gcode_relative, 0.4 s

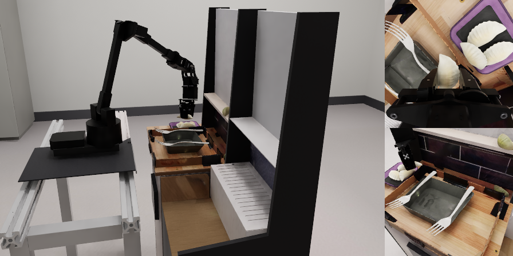R 281 128 76, -7 -24 -97, 65 72 -23, 31. Camera 45 -1062 451, 20 92 -33, 98 -21 0

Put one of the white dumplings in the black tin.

G91 G1 X-5.1 Y-32.1 Z1.2 A4.0 B-2.7 C-15.8 S7.7
